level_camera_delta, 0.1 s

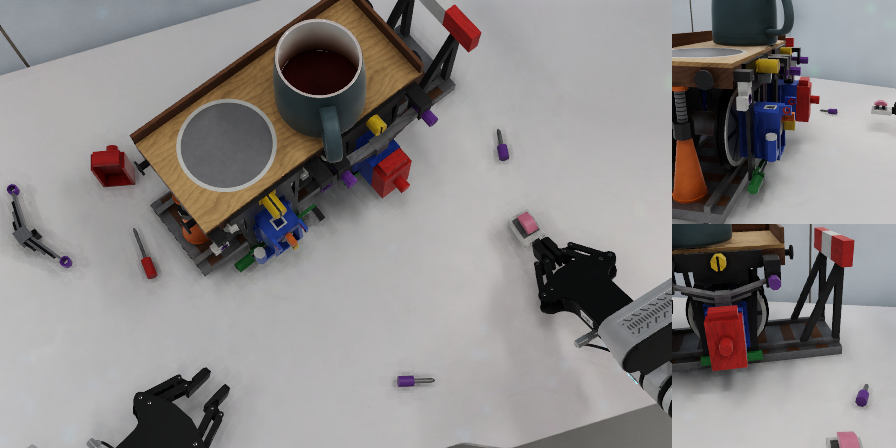R 218 883 246, -44 50 75, 86 0 51, 5. L -126 879 102, 61 33 72, 77 0 -64, 20. Camera 922, 0 96 30, 100 0 0

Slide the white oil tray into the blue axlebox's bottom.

R449490487500492500495 L500500500500500500501
